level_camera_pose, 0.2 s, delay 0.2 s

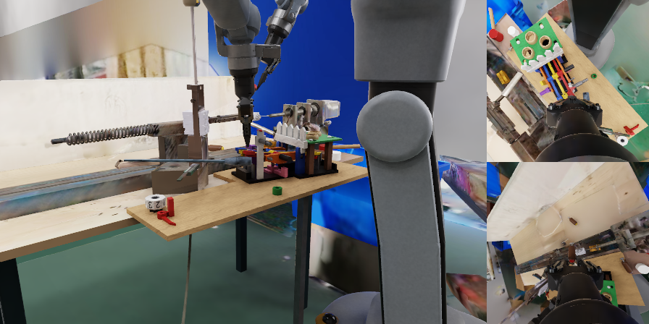R 35 57 1237, -41 90 -16, 86 44 27, 25. L 11 191 949, 5 99 9, -2 9 -100, 0. Camera 307, 0 25 97, 100 0 0
R509514559459590484586544527025 L503548487505599509498509400000

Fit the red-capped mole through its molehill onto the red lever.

R516510549468590471589539523000
